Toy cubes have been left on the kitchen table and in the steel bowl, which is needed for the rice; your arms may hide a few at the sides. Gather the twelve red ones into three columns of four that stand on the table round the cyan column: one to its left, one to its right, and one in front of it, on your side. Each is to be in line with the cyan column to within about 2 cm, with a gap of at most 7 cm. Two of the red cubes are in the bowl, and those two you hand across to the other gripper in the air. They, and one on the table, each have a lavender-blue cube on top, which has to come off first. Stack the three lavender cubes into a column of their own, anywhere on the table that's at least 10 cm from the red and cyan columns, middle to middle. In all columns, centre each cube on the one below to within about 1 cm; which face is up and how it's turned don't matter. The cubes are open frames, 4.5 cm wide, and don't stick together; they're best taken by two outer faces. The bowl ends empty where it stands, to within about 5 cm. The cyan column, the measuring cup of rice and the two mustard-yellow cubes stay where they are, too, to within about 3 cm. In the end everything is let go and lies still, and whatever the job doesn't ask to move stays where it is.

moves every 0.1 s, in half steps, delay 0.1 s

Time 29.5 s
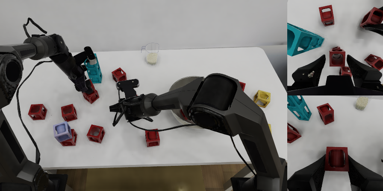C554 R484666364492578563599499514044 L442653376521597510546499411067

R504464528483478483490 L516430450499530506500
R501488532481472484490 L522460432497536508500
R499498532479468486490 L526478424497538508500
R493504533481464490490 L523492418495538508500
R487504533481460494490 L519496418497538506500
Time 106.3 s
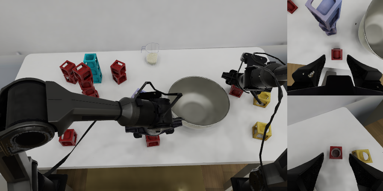C554 R590655378528576559590501456068 L502654328496595531599500512067

R500508496 L502516500
R496504498 L500512502
R494500501 L498506504
R494498502 L499502506
R494500502 L497502506
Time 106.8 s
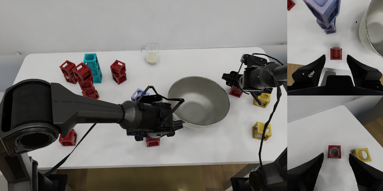C554 R590656377530577557589500454068 L502657327497595531599500512067

R494498502 L497500506
R494498502 L499500506
R496498502 L498500504
hold
hold
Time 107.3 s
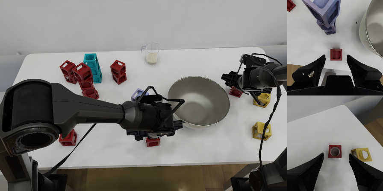C554 R590656377529577557589499455068 L502657328496594533599500512067

hold
hold
R501520512 L500522504
R502538520 L501540506502498500500
R502540518 L501540506
R501536516 L501538506
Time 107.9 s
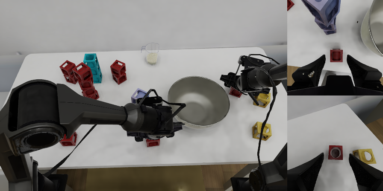C554 R590660379529577557589499455068 L502660329495594533599500512067

R503532514 L500534504
R507528513504500500500 L500532502
R509524511 L498528502
R513518509 L500524502
R513516507 L500520502
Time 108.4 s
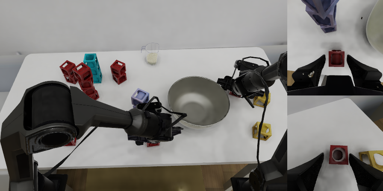C554 R589666381528577558590500457068 L502667329496594534599500512067

R513514507 L498518502
R513514509 L498518502
R513514509 L498518502
R512508505 L498512502
R510504503 L498506502
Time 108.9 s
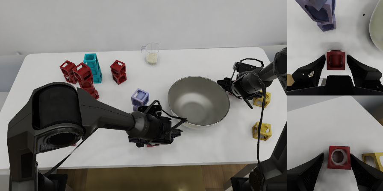C554 R590670382528577558590500457068 L503671329496594534599499512067

R510500501 L498502502
R510498501
R510498501
R510498501
R508498501
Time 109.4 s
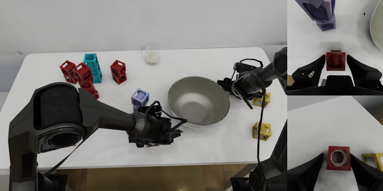C554 R590670382528577558590500457068 L503671329497594534599499512067

R504500502
hold
hold
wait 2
R500500500500500500460 L500500500500500500460
R500500500500500500460 L498500500500500500460
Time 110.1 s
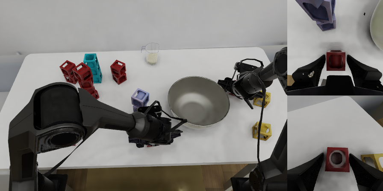C554 R591670383529576558590500456060 L503671329496594534599499512060

R506484501500500500468 L500478502500500500467
R512470505500500500476 L502456502500500500476
R515444509502496502476 L502420504500496498476
R511420513504490504476 L504390506500494496476
R488426519509484507490 L504384506499494494490
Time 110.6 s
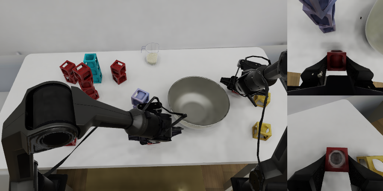C554 R594666383529576558590499456045 L503665329497594534599499512044

R464442525509478509490 L500392502499494494490
R454460522509480509490 L498412500498494496490
R446466523507478507490 L491416507498494496490
R440464523507478507490 L483412513496496494490
R440466523507480507490 L481420516496496494490
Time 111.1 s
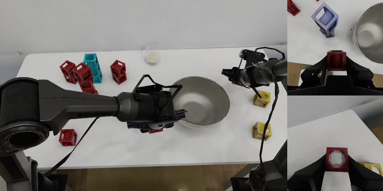C554 R590657388520574564594505465045 L503646331499594534598495517044

R432464522509478509490 L472424526498498496490
R426460522509476509490 L465428535498498496490
R439466517507480507490 L472448526
R435466515507478507490 L468452529
R427464514507476507490 L463454533498498498490
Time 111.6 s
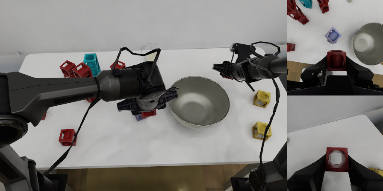C554 R579652392509572569597510477045 L498634338501594533598493519044

R417458513507474509490 L455450540
R409454514505472510490 L450450546
R408454510505470510490 L446454545502500498490
R408456506503472508490 L446458545
R408458504502472506490 L443460543504500498490
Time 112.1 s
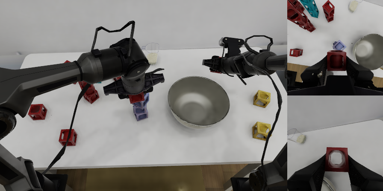C554 R565646395494570571599515493045 L488627347501595533597492521044

R408458502501472506490 L441464543
R410462502501472506490 L439466541502500500490
R410462502501472506490 L439468541
R410466502500474504490 L439468541502500500490
R410470500500474502490 L439468541504500500490
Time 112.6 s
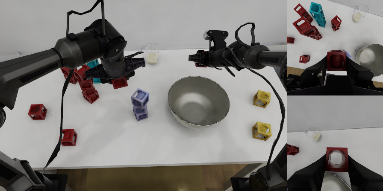C554 R549640397480569570598518511045 L475623358499594534597493522044

R409476498498474502490 L439470541
R409482498496474500490 L439470543504500502490
R409486498496474498490 L441472543
R411488497496474498490 L442476545502500502490
R411490495496476498490 L440482545500498502490
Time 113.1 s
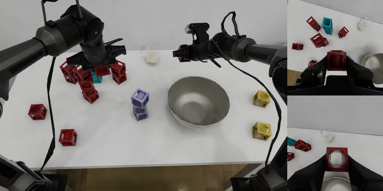C554 R532635398468568566595518527045 L461619367496593535597495524044

R411492493496476496490 L442488545
R411492493496476494490 L442494545498498502490
R411494491496476494490 L442496545
R413496491496478494490 L442498547498498502490
R413498489495480492490 L442500549
